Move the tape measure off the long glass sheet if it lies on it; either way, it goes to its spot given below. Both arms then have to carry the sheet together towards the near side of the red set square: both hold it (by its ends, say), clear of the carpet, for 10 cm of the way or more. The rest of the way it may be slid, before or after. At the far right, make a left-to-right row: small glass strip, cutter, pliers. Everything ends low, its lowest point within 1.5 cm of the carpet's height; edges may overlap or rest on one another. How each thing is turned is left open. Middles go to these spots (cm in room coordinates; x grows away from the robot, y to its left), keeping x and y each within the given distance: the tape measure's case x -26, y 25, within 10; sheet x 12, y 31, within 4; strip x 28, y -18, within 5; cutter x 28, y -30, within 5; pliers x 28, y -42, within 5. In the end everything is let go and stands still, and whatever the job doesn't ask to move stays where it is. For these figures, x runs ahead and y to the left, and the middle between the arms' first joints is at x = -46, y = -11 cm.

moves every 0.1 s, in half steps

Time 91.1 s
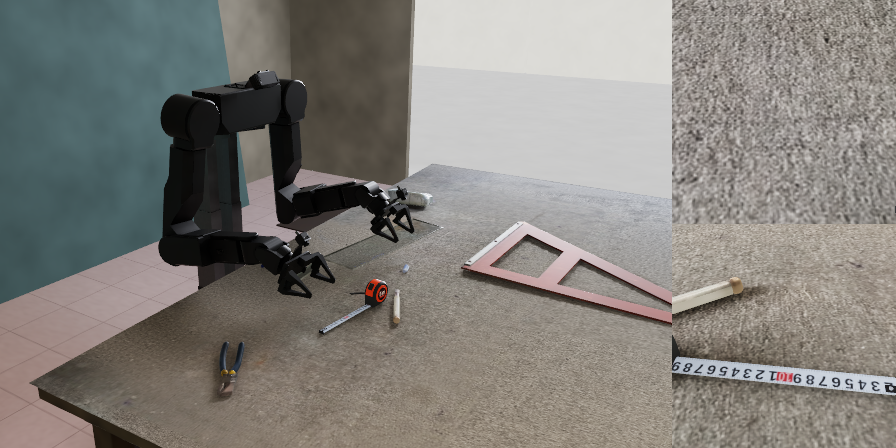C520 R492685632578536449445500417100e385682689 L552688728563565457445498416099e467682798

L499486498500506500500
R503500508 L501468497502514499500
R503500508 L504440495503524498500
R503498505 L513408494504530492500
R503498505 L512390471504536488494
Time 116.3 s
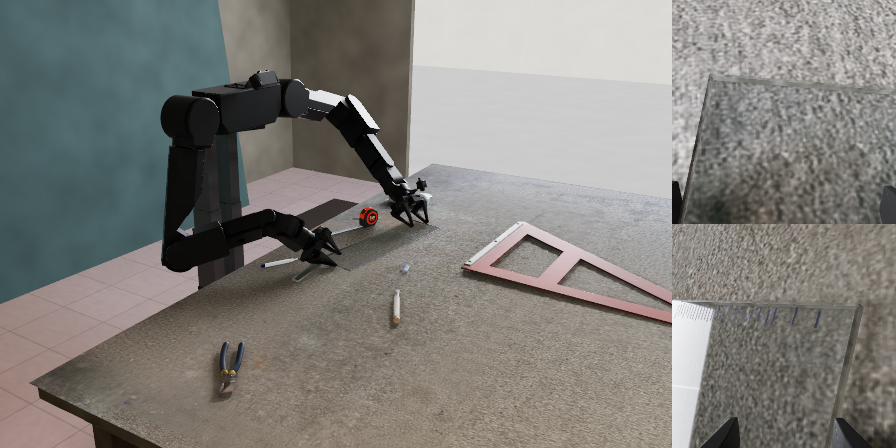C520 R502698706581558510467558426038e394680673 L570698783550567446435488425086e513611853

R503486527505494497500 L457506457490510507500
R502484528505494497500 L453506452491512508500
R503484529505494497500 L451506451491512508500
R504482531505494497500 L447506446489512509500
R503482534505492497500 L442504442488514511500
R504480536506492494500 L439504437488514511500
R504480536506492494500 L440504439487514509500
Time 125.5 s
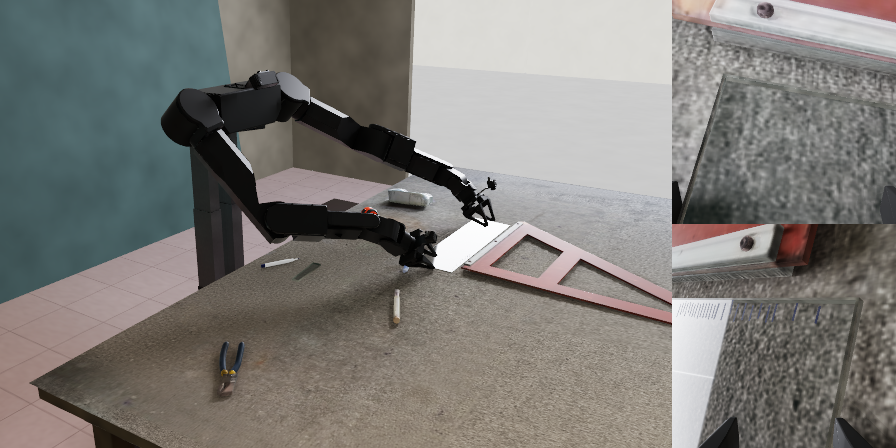C520 R572698702578558522477560424038e462653669 L630699788561568459455488412086e535628816

R499496491 L506480506
R502492489 L506486506
R502492489 L506490508
R502490489 L506492508
R502492489 L505492511
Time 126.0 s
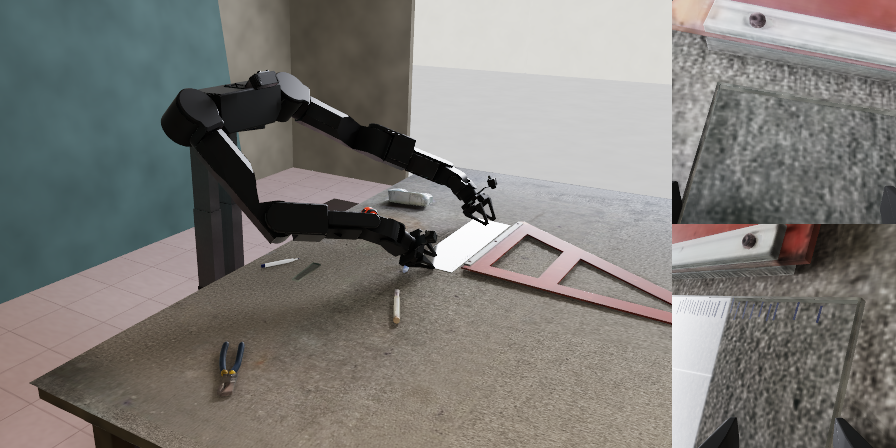C520 R571698702578558523478559423038e463652668 L630697787560568459454488412086e534627817

R502490489 L505492511
R501496490 L506492508
R501498490 L503494505
R501498490 L503496501
R501498490
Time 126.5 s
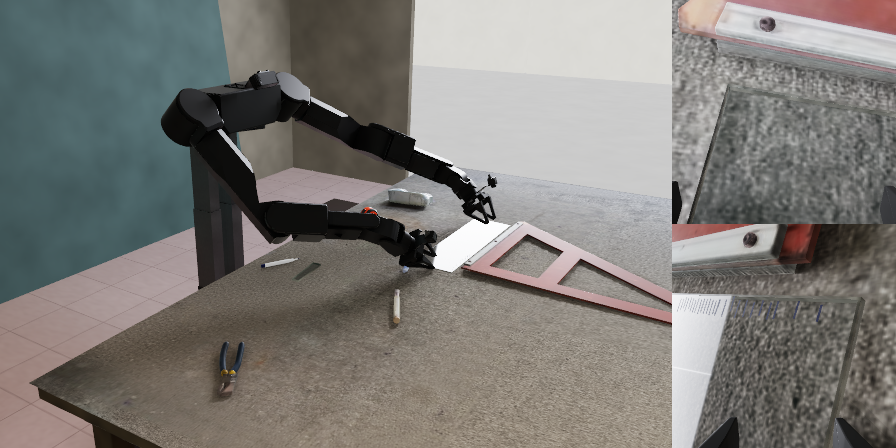C520 R571698702578558523479559422038e463652668 L630696788561568459454488412086e534627817

R502498492
R501498494
R502496496
R502496496
R502498496
R501496502
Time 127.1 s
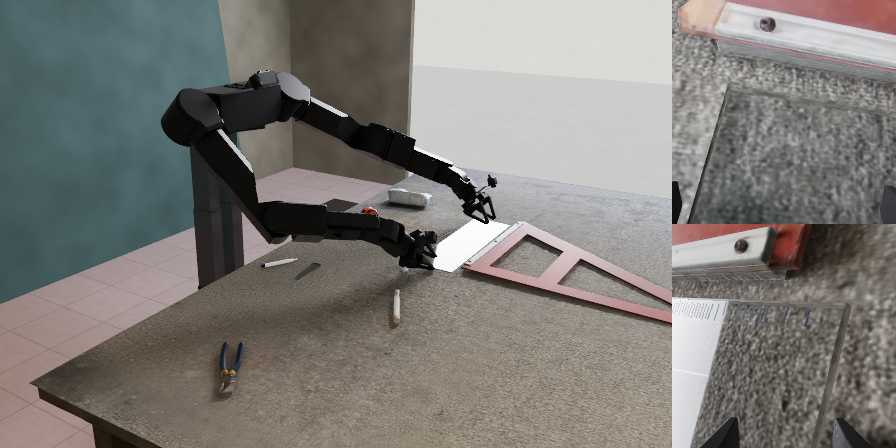C520 R571698700578558522478559422038e462651667 L630696788561568459454488412086e534627817

R503496505
R502496503
R502496503
R502496503
R502498503
R502496503
R501496504
R501496504
R501498504
R501498504
R496488498 L498498501
R491478489 L498496501
R486448483 L498492501
R483430478 L493496504
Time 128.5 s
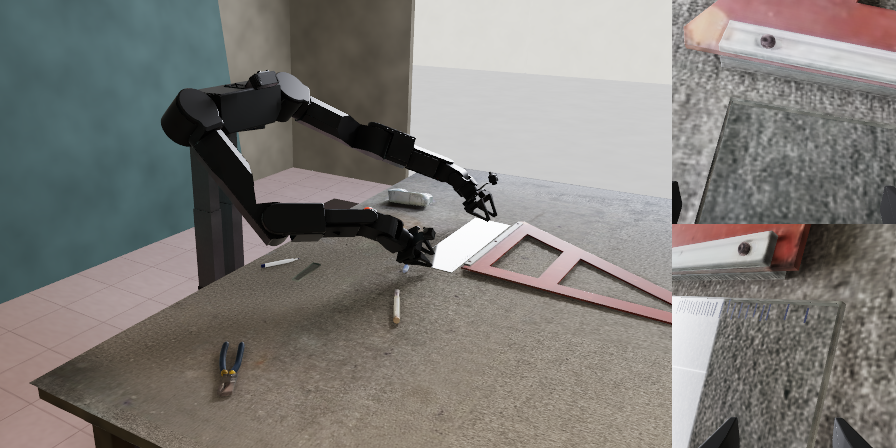C520 R569694698576561522476557422038e460651663 L631694788562567459454487412086e534626819

R477400494 L489494505
R473382511500498493500 L484494506
R446406512494480487500 L486490504
R420438498487464484500 L487488502
R395486469479462490500 L485488503
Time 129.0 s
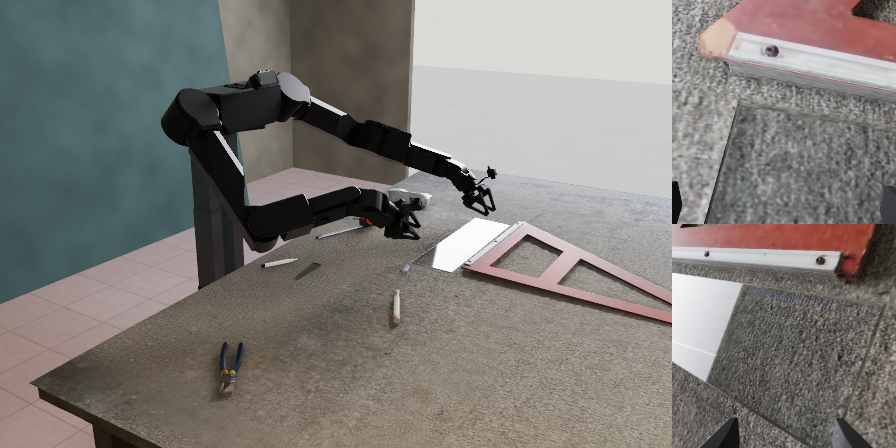C520 R559674700577557529489556418038e454650652 L630689789562567459455487412086e532626824

R390506465477462494500 L482490505
R391504484479460494500 L479492509
R392502490481460493500 L478490507
R392506486481460493506 L478492507
R390510479481460493506 L477490508
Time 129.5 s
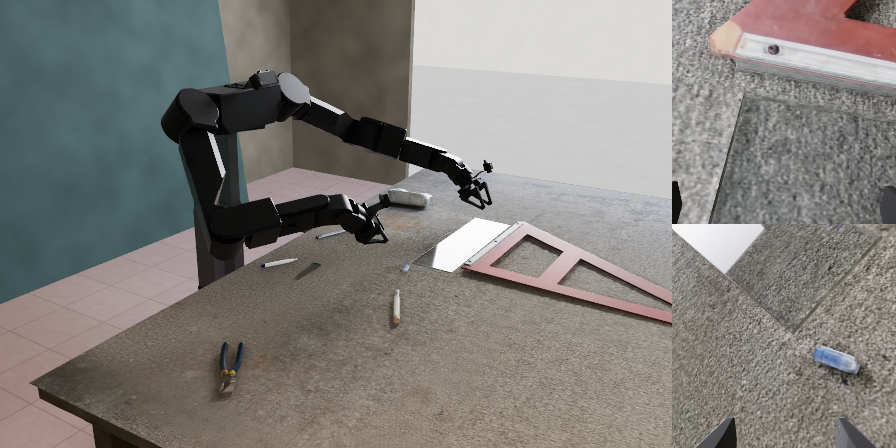C520 R531674692567559545526538411042e432643631 L626684792562567459455487412086e528624832

R389508478479462494506 L475490509
R392506478479462494500 L473490511
R395502479481460493500 L473492511
R397502475479462494500 L471492510
R396504473479462494505 L470492513
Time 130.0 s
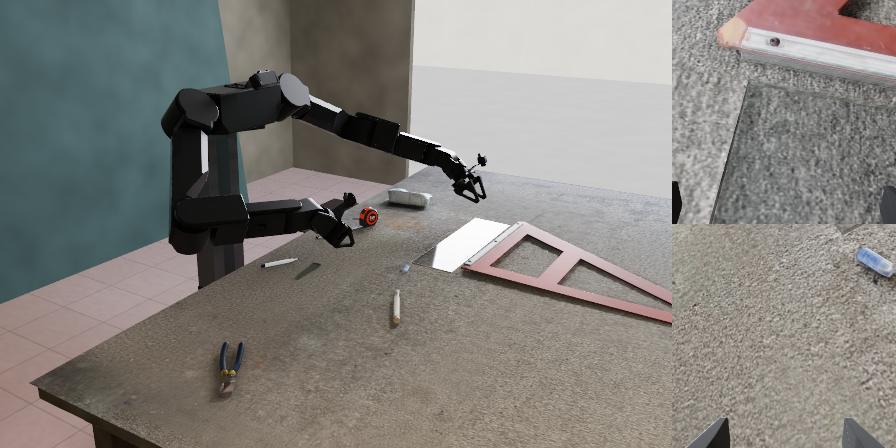C520 R506675687552564556558521422047e415632620 L622680795562567459455487412086e523621839

R395502476479462494505 L469492516
R398514477479462494505 L468490517
R399520478481462493500 L465490516
R411534482483466497500 L468492514
R422538484485470496500 L472492512
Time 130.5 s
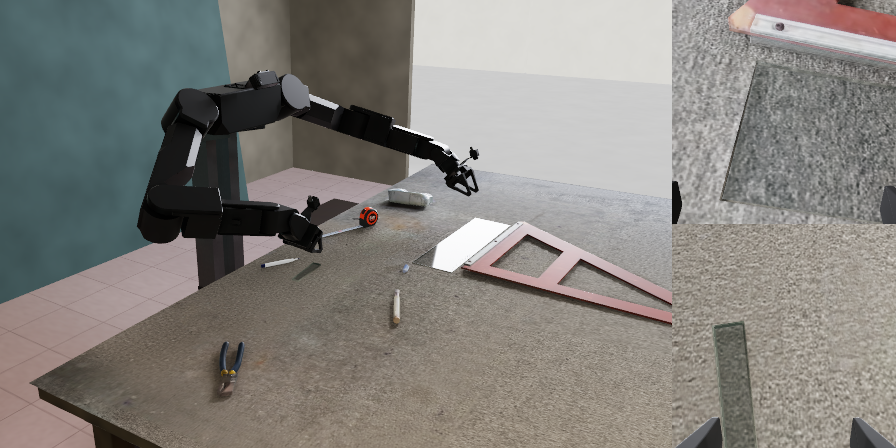C520 R483679681537571559583504444052e403623615 L616675799562567459455487412086e519616846

R443538490489478498500 L475496509
R451538492493484500500 L477500508
R463532496494488502500 L483502507e488500511
R466530496496492505500 L486504504e489502509
R476524499499496506500 L489510502
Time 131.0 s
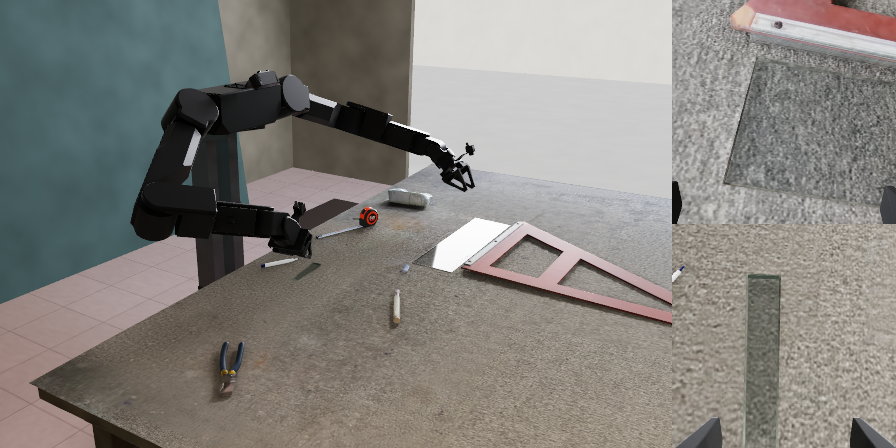C520 R477683680532574559589496455052e400622614 L613672801562567458455487412086e516614850

R480520499502500506500 L491514501
R484518498 L493512504
R484518498502502506500 L493512504
R486518497502502506500 L493512504
R486518497499502506500 L497508502
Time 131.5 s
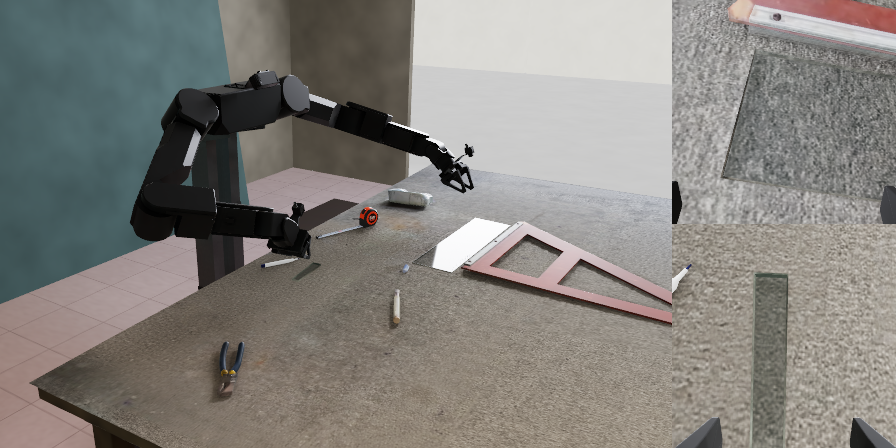C520 R475684680531574560590498456052e400622614 L612673801561567458455487412086e516614850

R489514495 L498504501
R493508497
R497504499
R499504498
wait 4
R502508511
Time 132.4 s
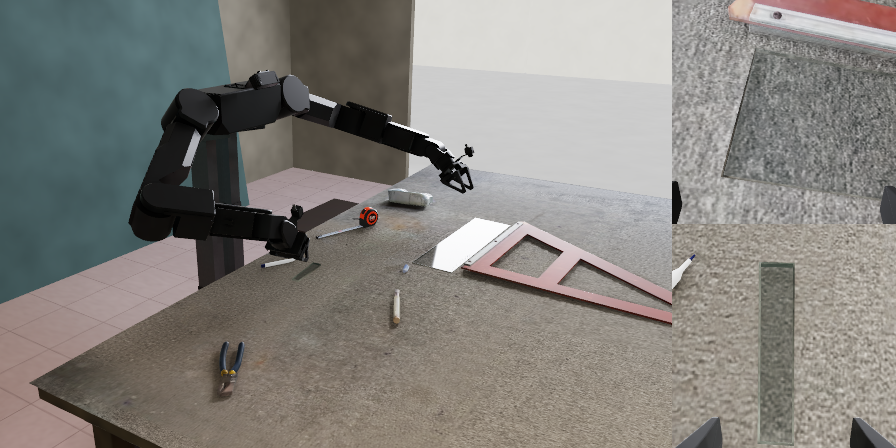C520 R474685680531575559590499455052e399622614 L612674801561568459455487412086e516614850

R506518523
R509530542
R515532555504496499500
R514522550506496498500
R511522534
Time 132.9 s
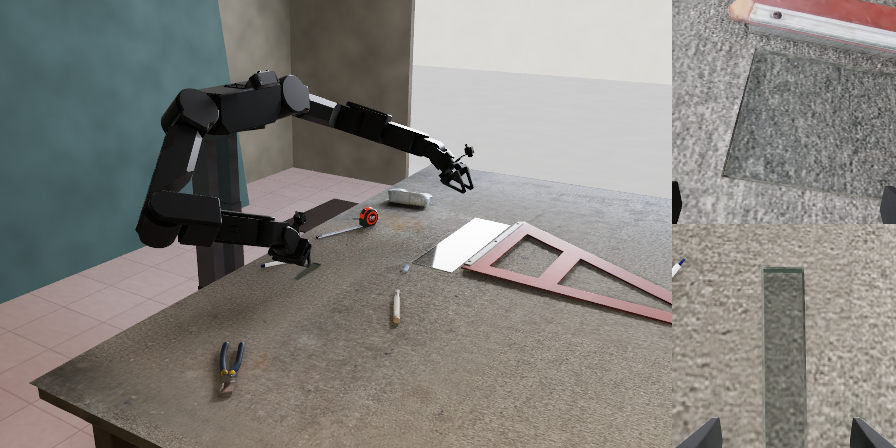C520 R475692685531575558589499454052e402628617 L612674801561568459455487412086e516614850

R509524521
R508524523
R508518523
R509514521
R509508518
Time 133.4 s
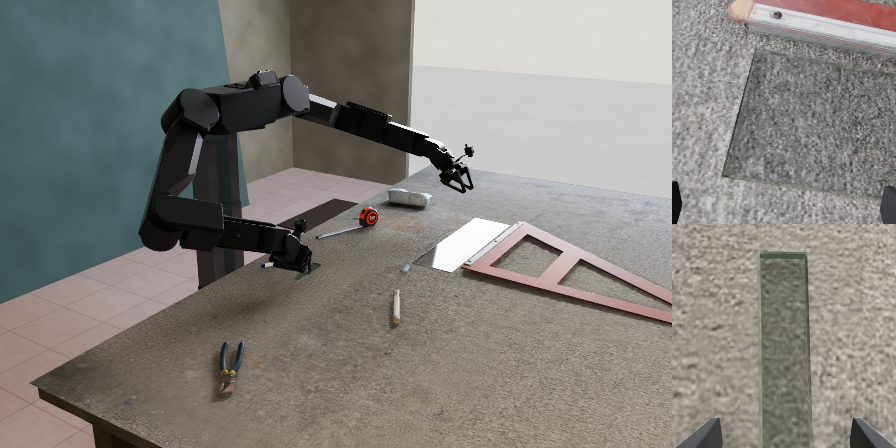C520 R476698686531575558589499454052e404631618 L612674801561568459455487412086e516614850

R508508519
R508510516
R507510517
R507508517
R507506517
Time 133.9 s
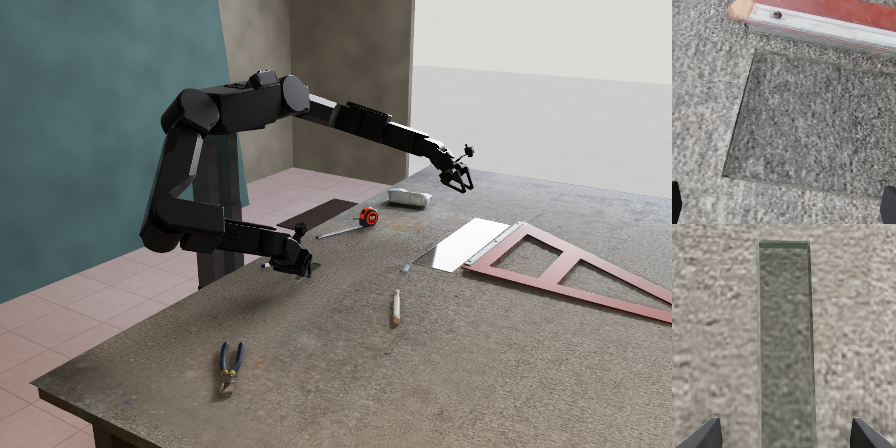C520 R476700687531575558589499454052e404632619 L612674801561568459455487412086e516614850

R508502516
R507500517
R507498517
R507498517
R507498517
R507498517
R508498516
R508498516
R508500516503496501462
R507500517503496501462
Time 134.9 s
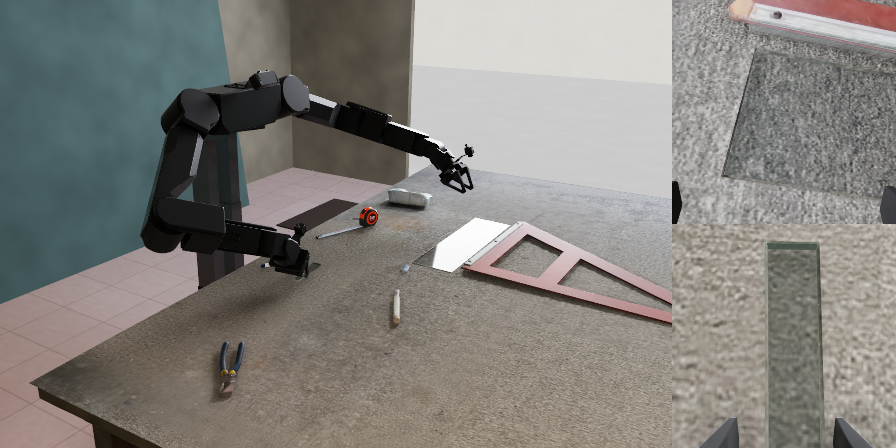C520 R475701687530575559589499455038e404633619 L612674801561568459455487412086e516614850

R512486511502500499476
R511474505502500499492
R507448503501498497492
R507424503499498496492
R508430502500496493490
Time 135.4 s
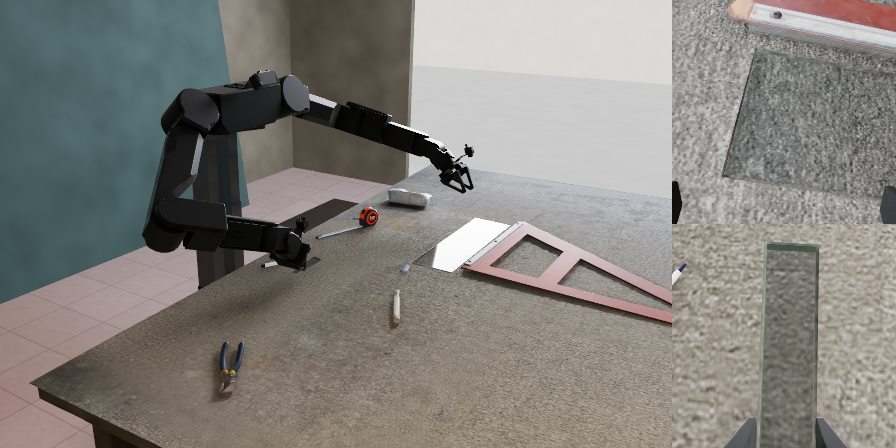C520 R475697690528576559589503455023e405632618 L612674801561568459455487412086e516614850

R508456494499498491490
R506476494
R504478495
R502478496
R504478495
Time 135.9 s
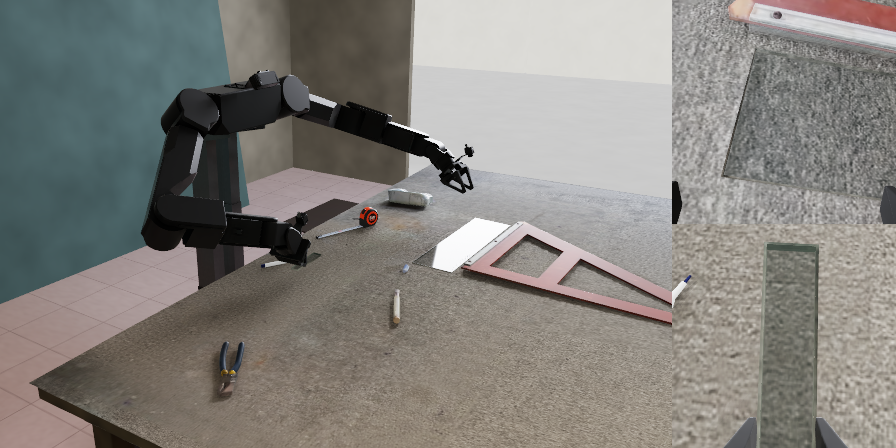C520 R476694690529575559589501455023e405630618 L612674801561568459455487412086e516614850

R505482497
R505488497
R503492498
R502496499
hold
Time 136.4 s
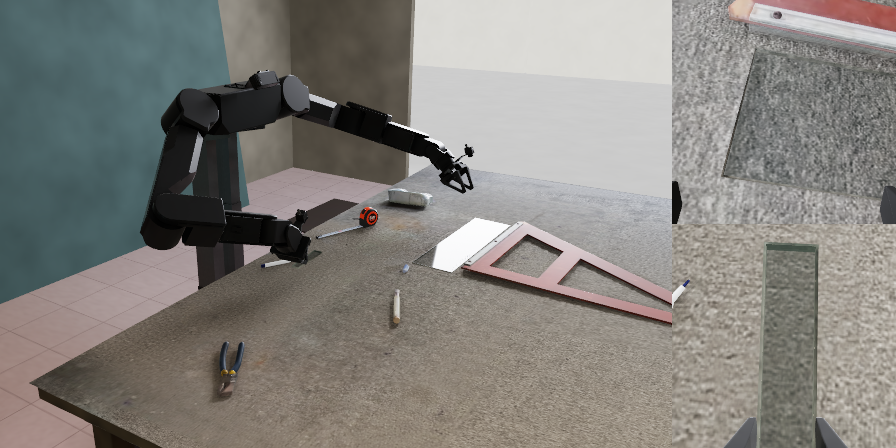C520 R476691689530575559589499455023e404629617 L612674801561568459455487412086e516614850

hold
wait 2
R515494490500506500490
R530490480500514500490
R557486462500524500490
R570486451500530500490
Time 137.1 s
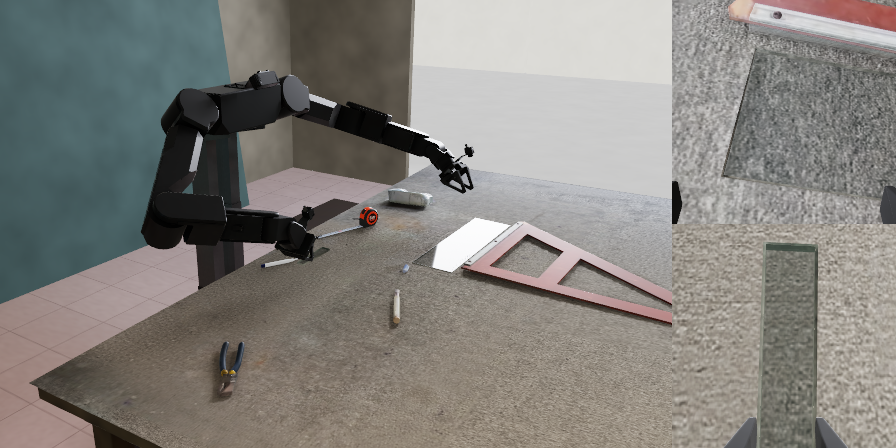C520 R481688687535574558585501448023e405628617 L612674801561568459455487412086e516614850

R594488435497540499490
R608490431498546501490
R615494435500544500490
R617500437502544499490
R616508432500546500490
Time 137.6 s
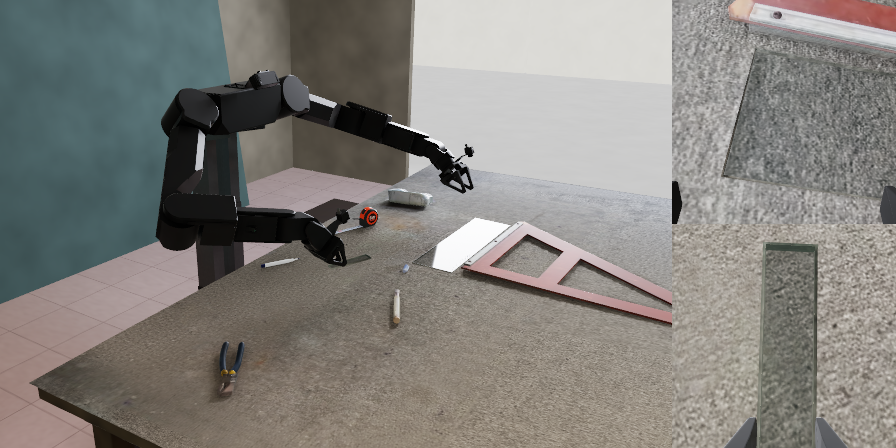C520 R505684669554574540560500420023e411629618 L612674801561568459455487412086e516614850

R613510432500546500490
R614508433500546500490
R614508433501546502490
R614508433503546501490
R613510435503546501490
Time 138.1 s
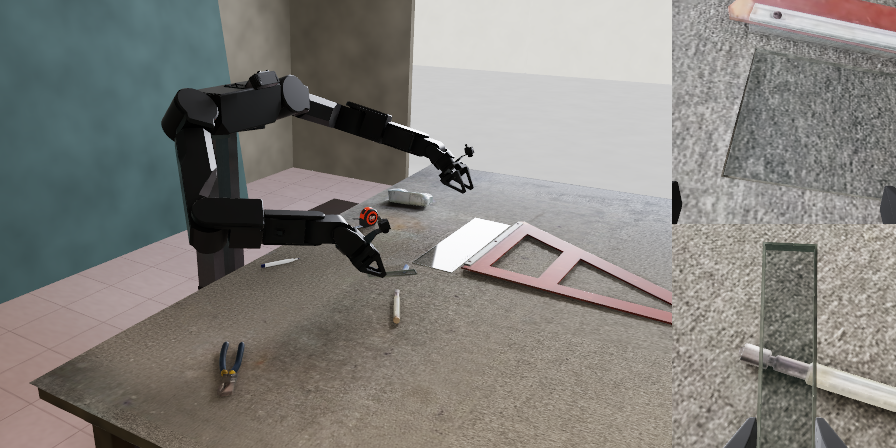C520 R533684650566574512518499402023e428634624 L612674801561568459455487412086e516614850

R608518435501544502490
R607526433501544502490
R595538441499542503490
R583546447501540504490
R567552456501534504490
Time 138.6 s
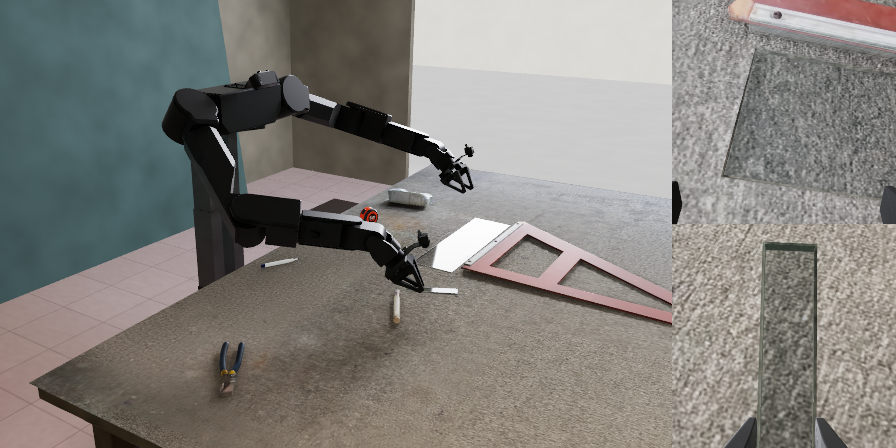C520 R556689636567573490484501401023e448635635 L612674801561568459455487412086e516614850

R556554458499530506490
R540550466499526506490
R531544475499522506490
R521538484501512504490
R517532489501506504490
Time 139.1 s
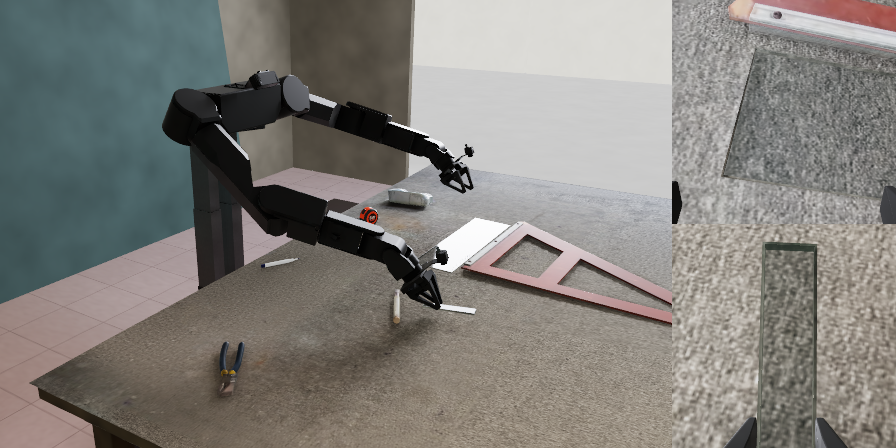C520 R565696629565574479469500405023e462632646 L612674801561568459455487412086e516614850

R509526489501506504490
R506526494501504504490
R503522505
R502518506
R504514509
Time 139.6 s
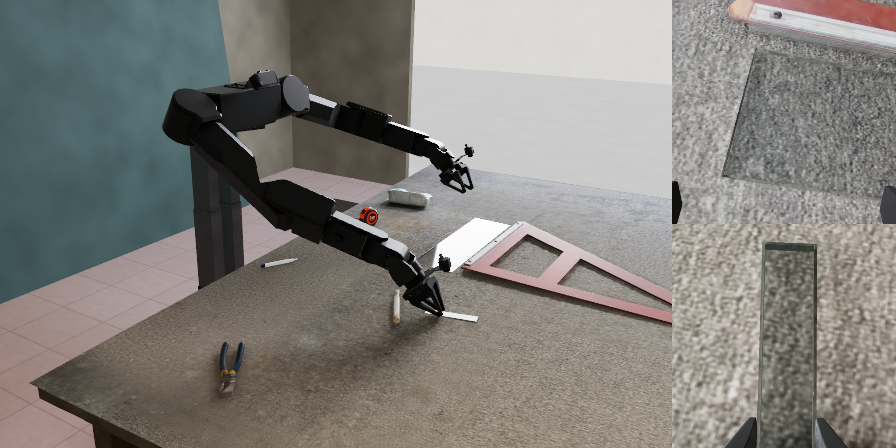C520 R566699626563574478468500405023e467631650 L612674801561568459455487412086e516614850

R505512511
R504508514
R504506514
R504506514
R504506514
R502504511
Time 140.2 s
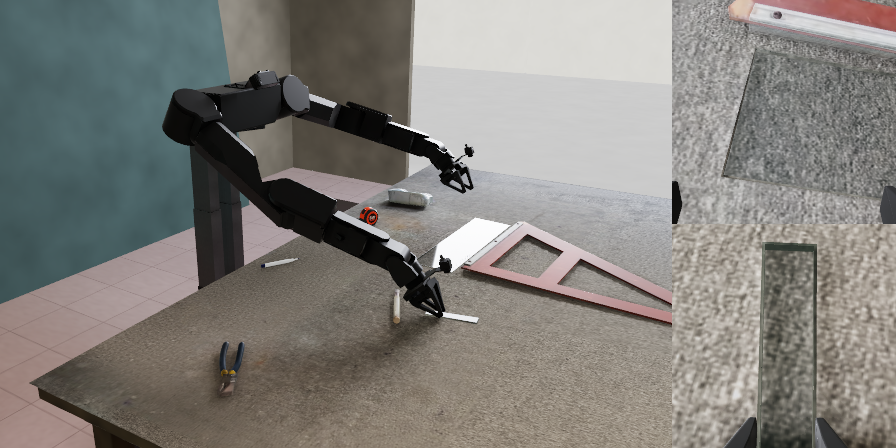C520 R567700627563575478468500405023e468630651 L612674801561568459455487412086e516614850

R502504506
hold
hold
hold
hold
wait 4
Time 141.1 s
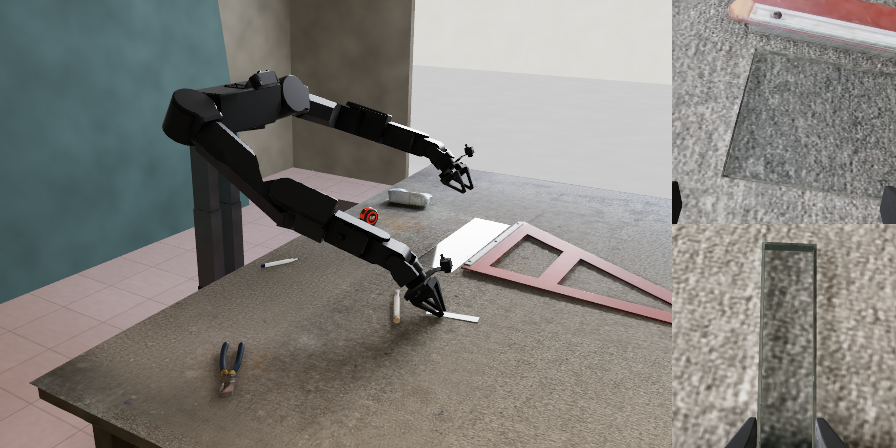C520 R567700628563575478468500405023e468630652 L612674801561568459455487412086e516614850

R498502501500500500522
R498502501500500500522
R498502501500500500516
hold
hold
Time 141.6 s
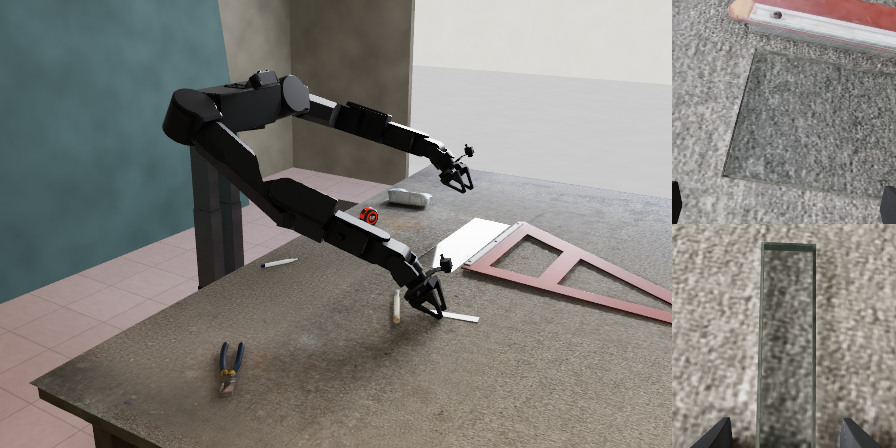C520 R567700627563575478467500405044e468630651 L612674801561568459455487412086e516614850

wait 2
R500490500
R500482500
R501462502
R493450490
R489426491
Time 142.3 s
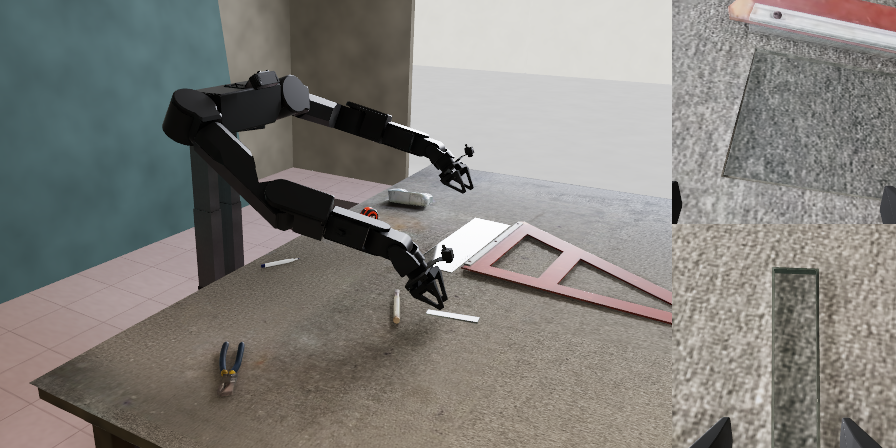C520 R567693628561576477466499406044e465630647 L612674801561568459455487412086e516614850

R490406499
R489406517501500494500
R482420527501504494500
R478440529506514494500
R474460527508524494500
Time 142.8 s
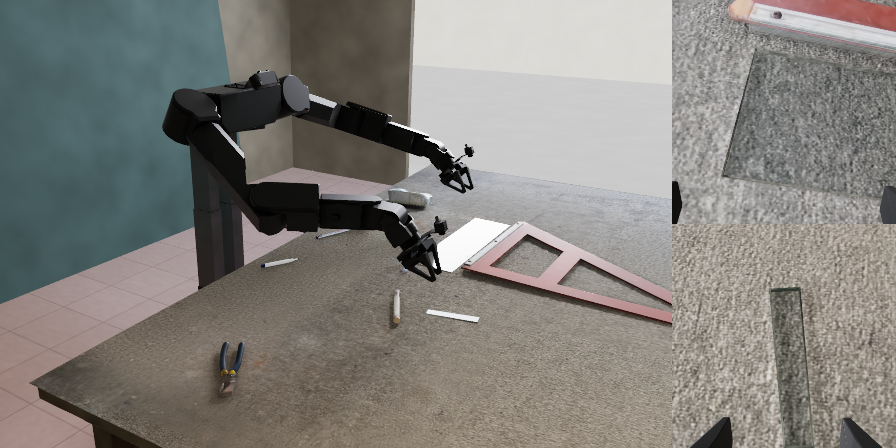C520 R562676631559576473456503410044e458630640 L612674801561568459455487412086e516614850

R467488529511528498500
R460502534512528499500
R463502539512528499500
R468496543513530498500
R471500550515530497500
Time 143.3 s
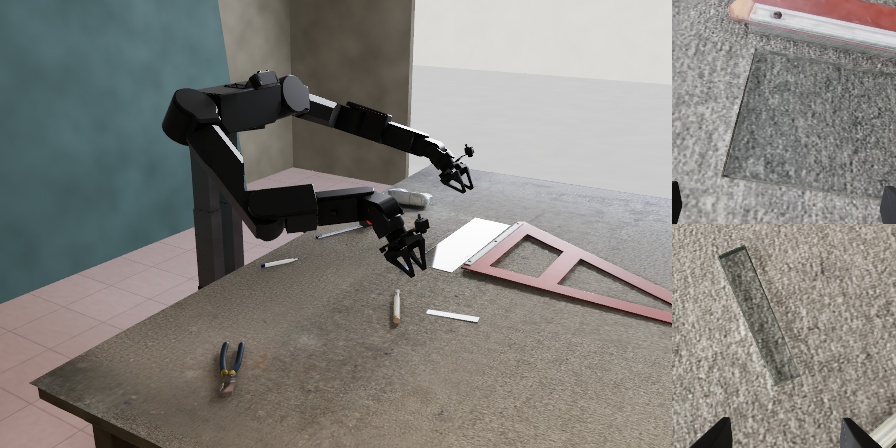C520 R551675635548579462429510430044e457635642 L612674801561568459455487412086e516614850

R471506558515530497500
R466518554514534500505
R468524550514536500505
R478530543514532500500
R484534534513528498500
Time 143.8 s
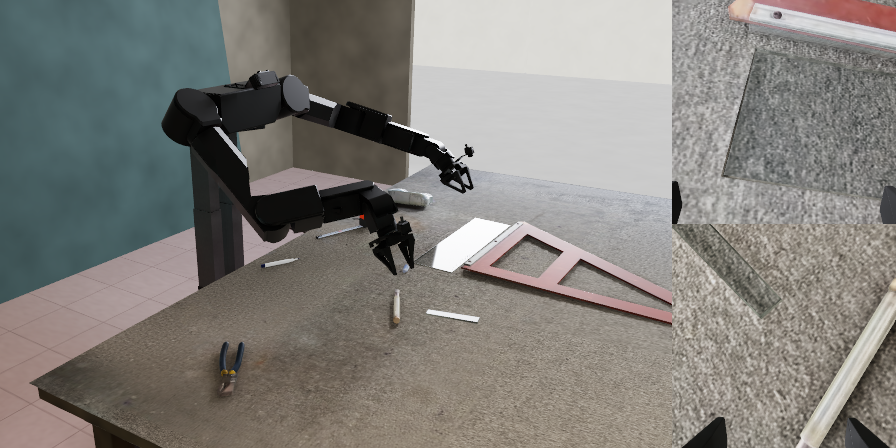C520 R543679645536584458411517457048e460641650 L612674801561568459455487412086e516614850

R486534519512524499500e503540548
R486540507509522503500e503536544
R486540507511518505500
R491530508508512504500
R495518503504506502500
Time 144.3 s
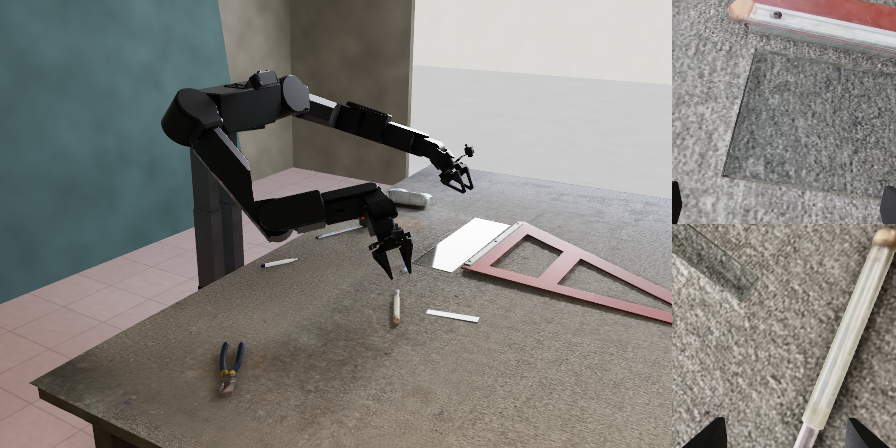C520 R542683646531585458406519470048e461647658 L612674801561568459455487412086e516614850

R494516502
R492516503
R492514503
R494514502
R494512502
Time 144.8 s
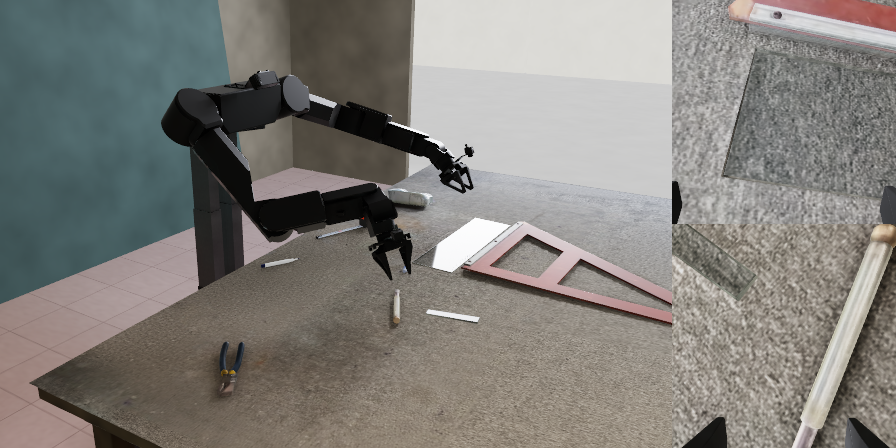C520 R541684646530586459406519471048e461647658 L612674801561568459455487412086e516614850

R494512502
R498506501
hold
hold
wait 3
R499508498492500498500
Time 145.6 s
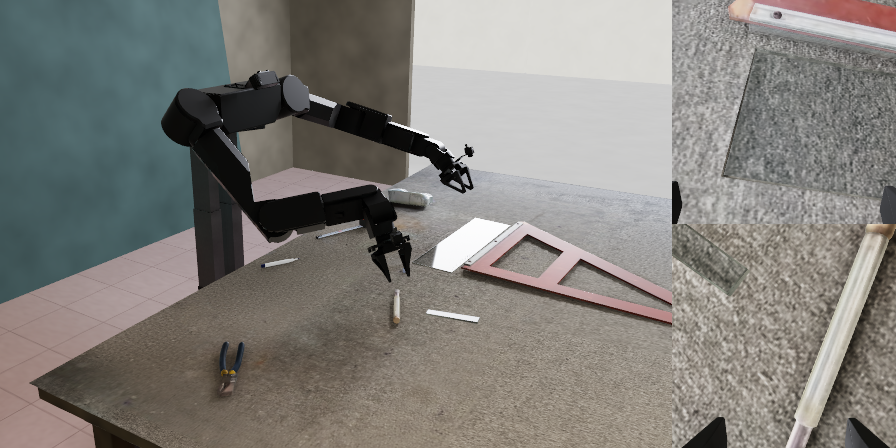C520 R541685646530586458406519471048e460649659 L612674801561568459455487412086e516614850

R498516494484500498500
R492536496479498497500
R491544489472498494500
R488536496486500500500
R491532501
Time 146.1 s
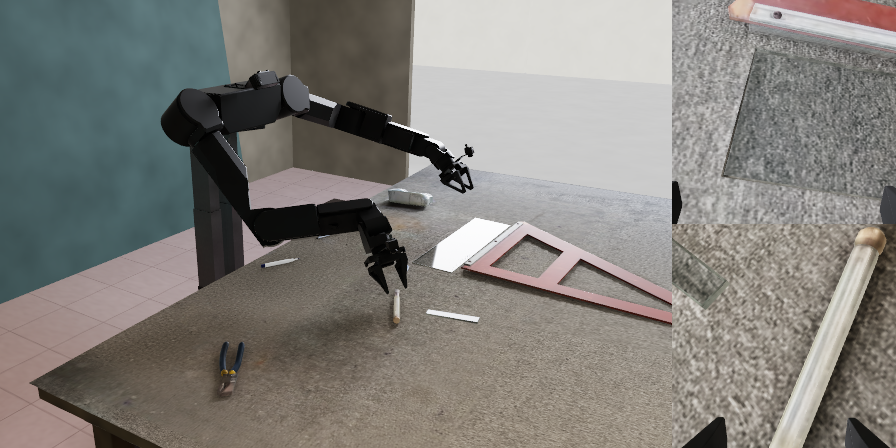C520 R539693645532577445407516468048e456656665 L612674801561568459455487412086e516614850

R503518493496500498500
R504518495e494516521
R497526502500500500500
R492528503
R494514499
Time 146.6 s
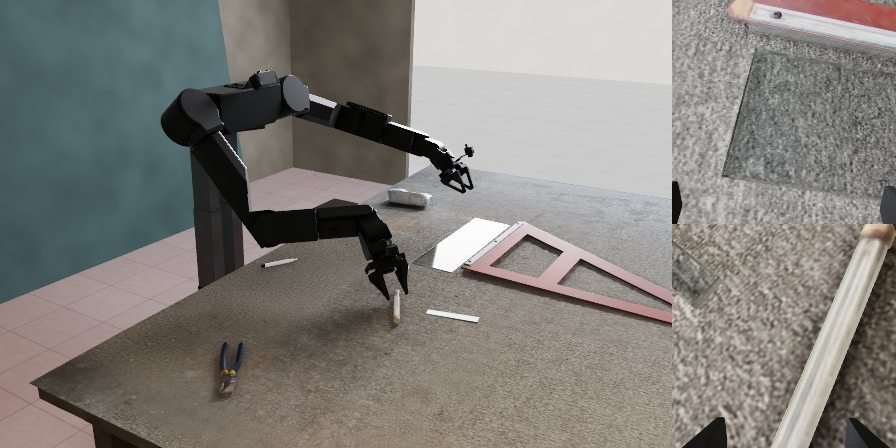C520 R540697644533575443407516467048e455659668 L612674801561568459455487412086e516614850

R498510497
R502512499
R498516501
R498516504
R498512501
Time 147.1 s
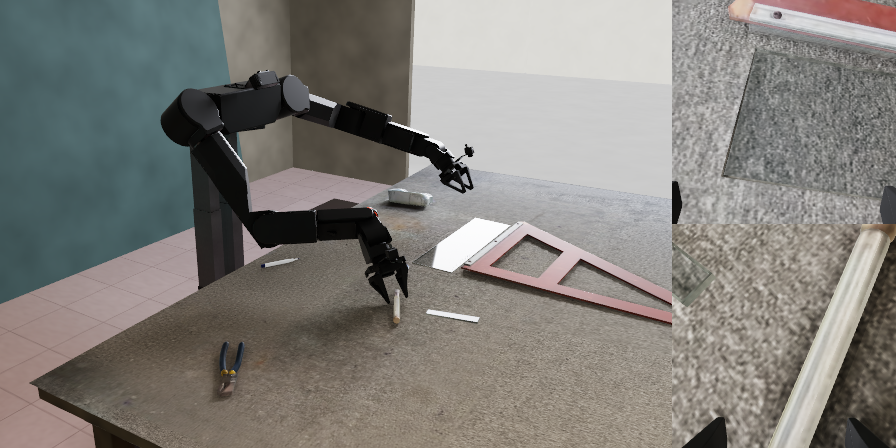C520 R540699643534574442407516467048e455659669 L612674801561568459455487412086e516614850

R498508501
R498506501
R499504503
R499504503
R499504503
R499504503
R498504504
R498504501
hold
R498504501
R498504501498500501460
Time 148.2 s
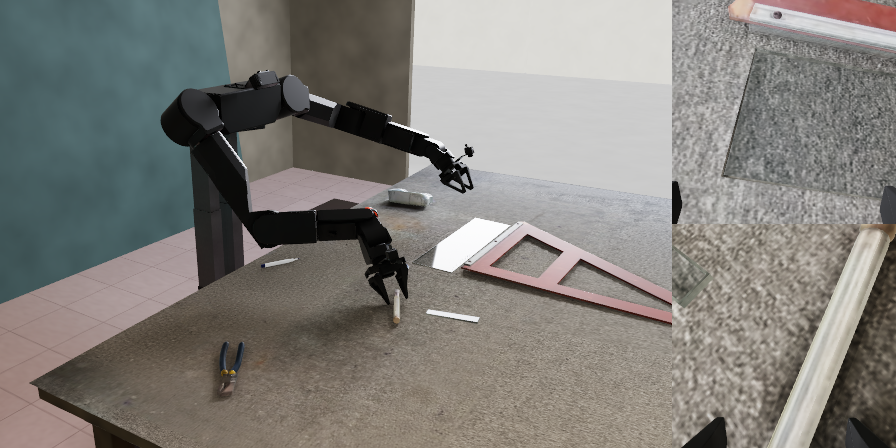C520 R540699643533574442407516467041e455660669 L612674801561568459455487412086e516614850

R498504501498500501460
R499502503500500500467
R497502499501502502486
R495502496501502502488
R497502495500502500488
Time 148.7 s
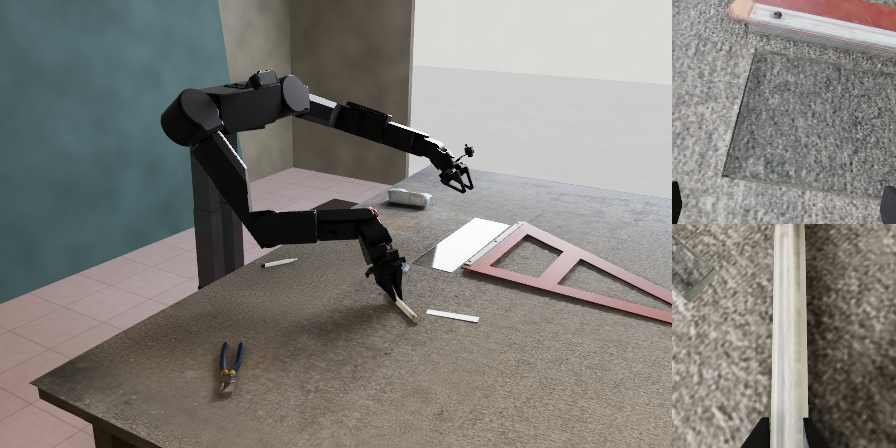C520 R541700644534574442407516466013e455660670 L612674801561568459455487412086e516614850

R498502497498500501488
R497490495
R496478498
R499450496
R506422491
R513428479493498493490
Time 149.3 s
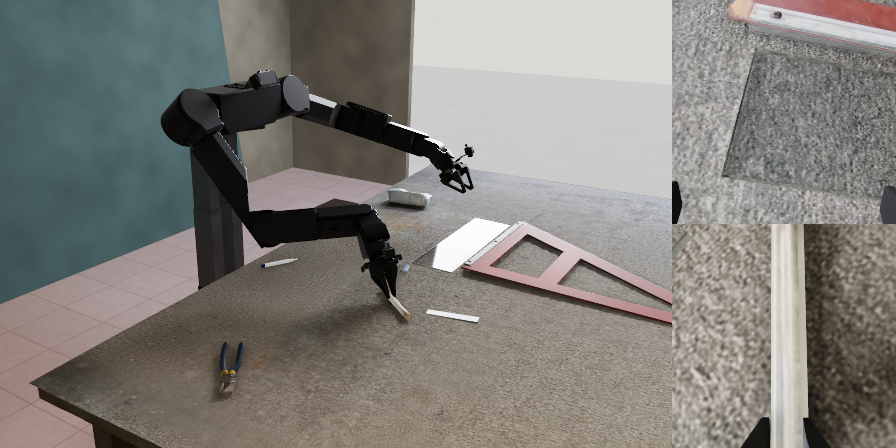C520 R537698647528579446406513470013e455659668 L612674801561568459455487412086e516614850

R526434473488496489490
R522452483491496489490
R517460486492496491490
R516462484492496491490
R515462483490498492490
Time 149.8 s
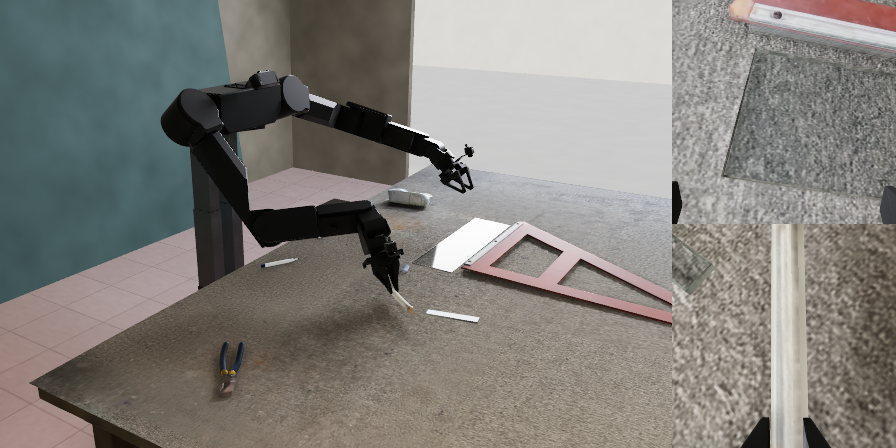C520 R538694645531577445406515468013e456657666 L612674801561568459455487412086e516614850

R512470485492500496490
R511478491
R505490497
hold
hold
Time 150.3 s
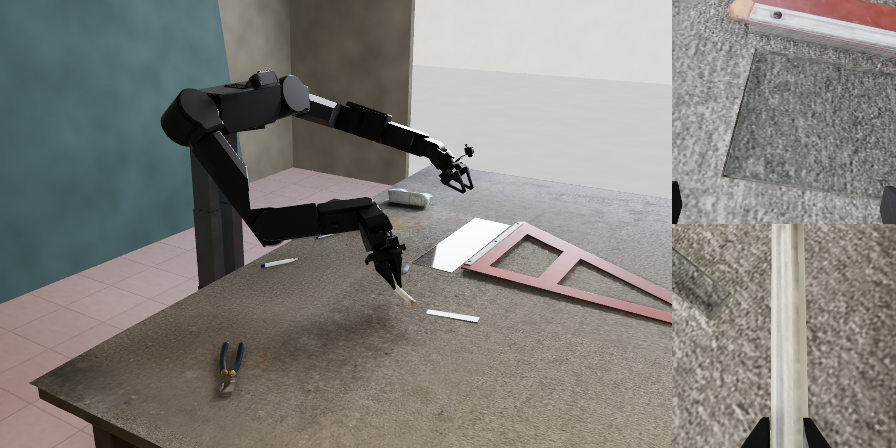C520 R540691644532575443407515468013e456656664 L612674801561568459455487412086e516614850

hold
R502494489500492500490
R504486478500486500490
R508474451499480498490
R517468438499474498490
R518470430499470498490
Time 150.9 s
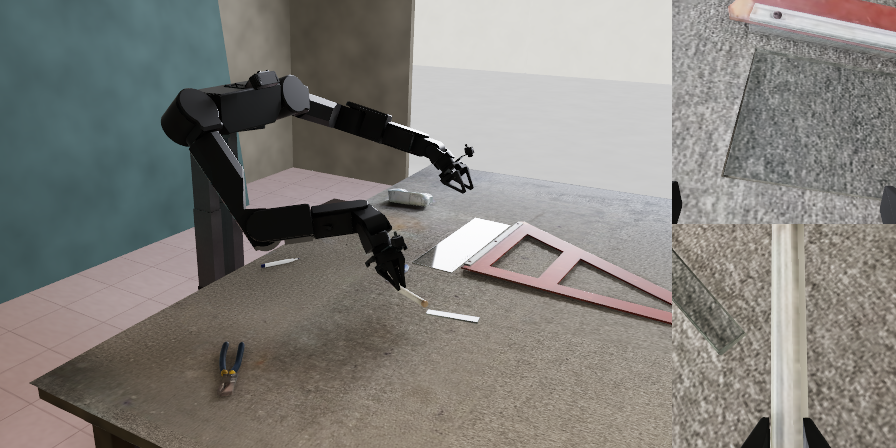C520 R542688637541575448413515454013e453653656 L612674801561568459455487412086e516614850

R516480427499468498490
R512490427500470500490
R510496428501474502490
R510502428501478502490
R506514426501480502490
